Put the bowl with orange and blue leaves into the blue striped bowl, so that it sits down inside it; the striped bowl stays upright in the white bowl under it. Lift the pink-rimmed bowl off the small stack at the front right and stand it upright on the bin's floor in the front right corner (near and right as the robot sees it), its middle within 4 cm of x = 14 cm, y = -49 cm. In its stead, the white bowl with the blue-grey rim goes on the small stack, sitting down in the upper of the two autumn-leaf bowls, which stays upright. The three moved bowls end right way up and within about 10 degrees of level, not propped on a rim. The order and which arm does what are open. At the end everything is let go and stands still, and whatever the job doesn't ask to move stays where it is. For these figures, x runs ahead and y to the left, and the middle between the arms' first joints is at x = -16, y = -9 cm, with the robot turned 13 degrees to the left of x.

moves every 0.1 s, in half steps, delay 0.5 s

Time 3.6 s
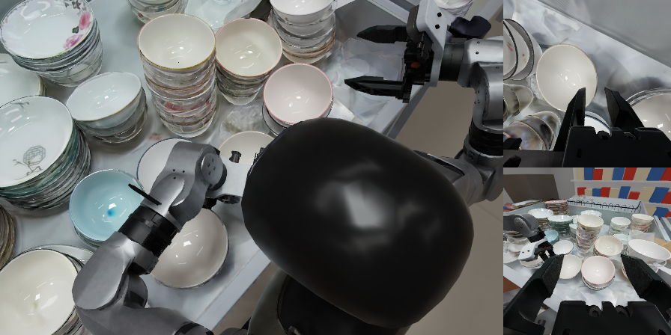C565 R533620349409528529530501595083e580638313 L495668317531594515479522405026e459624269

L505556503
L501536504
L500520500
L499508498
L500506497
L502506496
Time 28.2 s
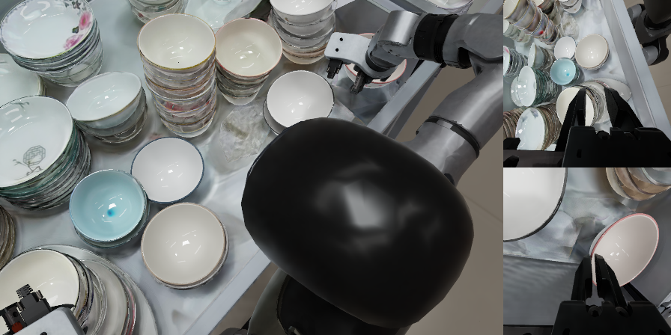C565 R551667374500595532538471588004e570596332 L450627262527581551552532421025e472593211

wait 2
R497516500499496498497
R494532500499492498497
R498552501500492497497
R506560500
R508550501
R506536500
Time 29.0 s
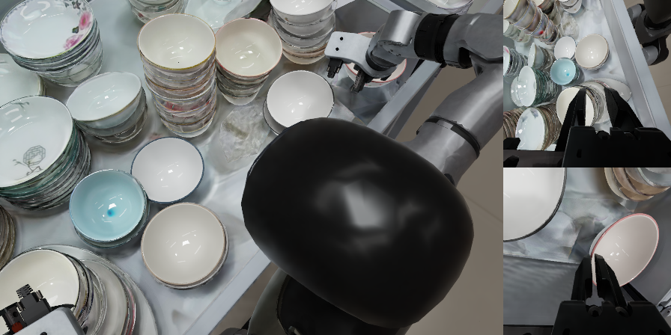C565 R551667374499595532537471588004e570597333 L450627262527581551552532421025e472593211

R508520501
R506512498
R509506498
R509506498
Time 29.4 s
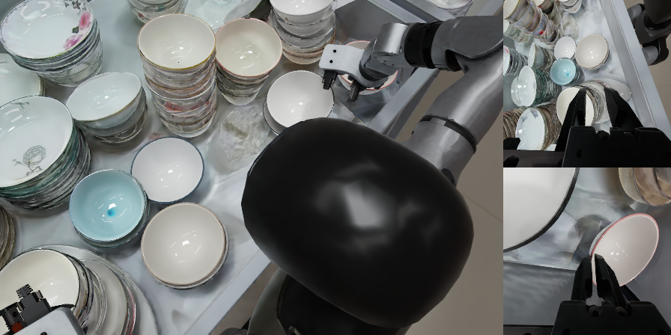C565 R549676374499595532532470590004e568599335 L450627262527581551552532421025e472593211

R507506496
R509506495
R507504496
R506502498
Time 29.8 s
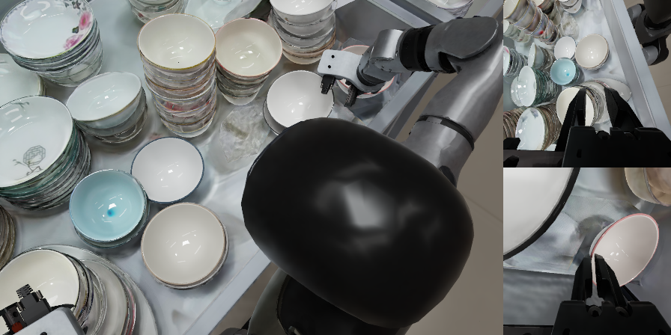C565 R549678375498594533533470589004e567600336 L450627262527581551552532421025e472593211

R503502497
hold
hold
hold
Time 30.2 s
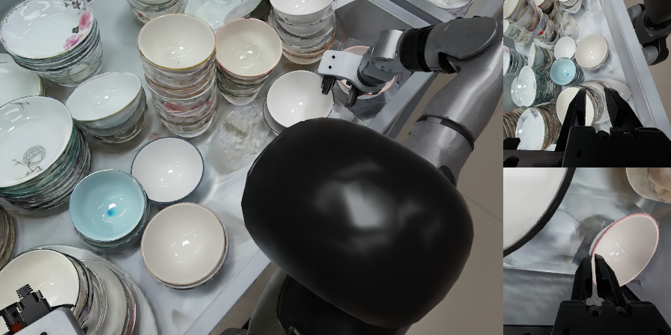C565 R550678375499595532533470589004e567600336 L450627262527581551552532421025e472593211

hold
R502500499498498501523
R500500500500498500523
R500500500500498500517
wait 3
